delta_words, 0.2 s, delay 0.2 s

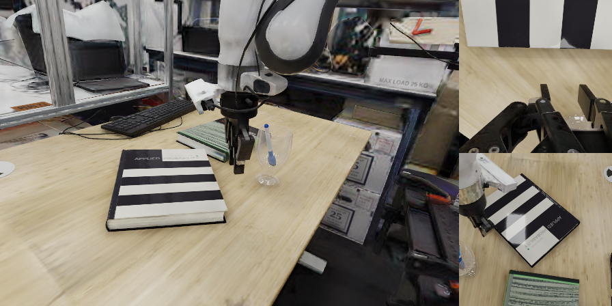R 44 286 562, 6 100 1, -25 0 97, 36. Camera 359, 4 42 91, 99 -10 0

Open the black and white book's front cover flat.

R left 5 down 5 cw 1 open 1
